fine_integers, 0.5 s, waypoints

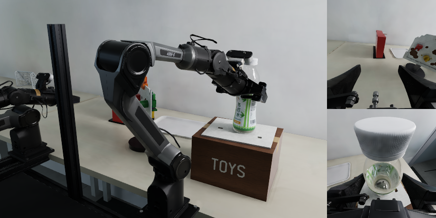R 305 -387 273, 82 -23 -53, -27 -96 1, 100. L 178 289 185, 96 -6 -26, -4 -100 7, 100. Camera -507 -614 491, 79 52 -31, 55 -84 0
30518,-38683,27273,26098,-3491,14469,9980,17769,28914,18476,24257,146,18576,9980

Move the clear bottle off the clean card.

30721,-38632,27629,25927,-3522,14842,9980,17769,28913,18476,24257,146,18576,9980
